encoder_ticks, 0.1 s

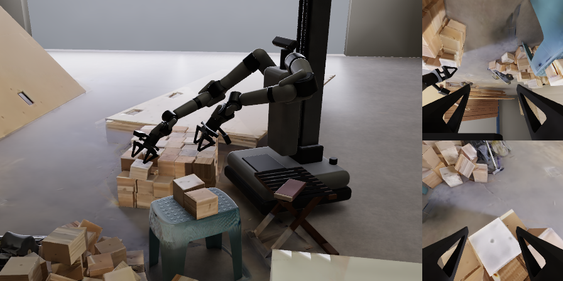R joints -47 11 -38 -42 33 24 -12, 678 -136 263, 66 27 -70, 44 -90 7, 90. L joints -67 64 -71 -118 -73 -26 -41, 471 155 410, 60 -8 -80, 12 99 -1, 89. Camera 972 1779 1050, -31 -89 -34, -95 33 0
1519,2172,1621,1574,2427,2321,1911,90,1290,2778,1245,704,1218,1748,1586,89

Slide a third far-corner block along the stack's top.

1552,2142,1684,1592,2451,2285,1961,90,1290,2778,1245,704,1218,1748,1586,89
